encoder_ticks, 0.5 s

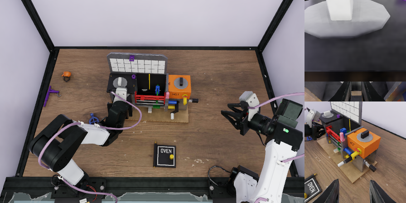R joints -29 47 50 -59 -63 -52, 214 -244 268, 65 66 -37, 71 -70 1, 33. L joints -36 93 28 42 -30 -13, 366 149 103, 94 -5 -34, -6 -100 0, 12. Camera -178 25 979, 51 -1 -86, 0 -100 1
1714,2580,2616,1381,1330,1452,33,1635,3105,2363,2521,1703,1900,12

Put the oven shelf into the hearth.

1714,2580,2616,1381,1330,1452,33,1635,3105,2371,2504,1705,1900,0
